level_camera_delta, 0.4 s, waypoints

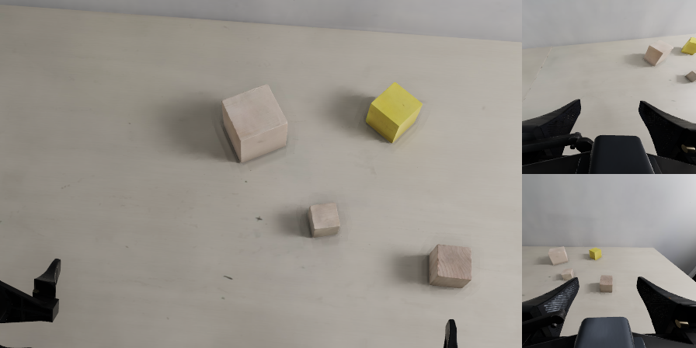R 277 761 143, 7 24 97, 100 -1 -7, 100. L -308 764 232, 10 63 77, 98 7 -18, 100. Camera 944, 0 91 42, 100 0 0

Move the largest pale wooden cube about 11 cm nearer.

L603465631469547513500
